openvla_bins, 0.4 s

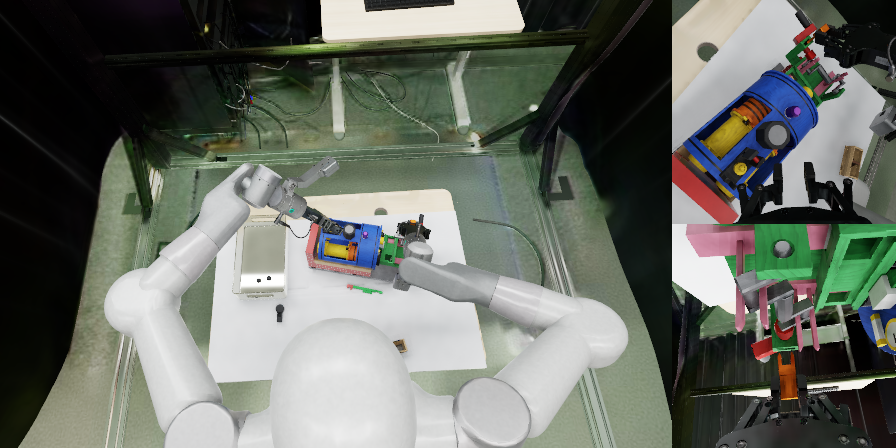R 217 4 1139, 15 -32 94, -98 -18 9, 15. L -2 7 1072, 65 34 68, 54 43 -72, 21. Camera 1229, -2 -43 -90

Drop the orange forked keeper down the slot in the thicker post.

128 131 135 128 128 128 0 128 128 128 128 128 128 71
